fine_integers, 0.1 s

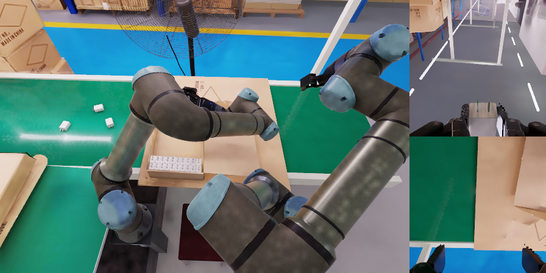R 378 -359 417, 49 2 -87, -3 100 0, 88. L 409 148 344, 8 87 49, -100 9 0, 34. Camera -193 14 945, 56 1 -83, 3 -100 1
37767,-35888,41669,-336,26310,145,8759,40879,14765,34357,-7755,8477,13344,3395

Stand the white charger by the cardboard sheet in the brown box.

37768,-35887,41672,-336,26309,145,8760,40796,14717,34085,-8414,8071,12545,2389
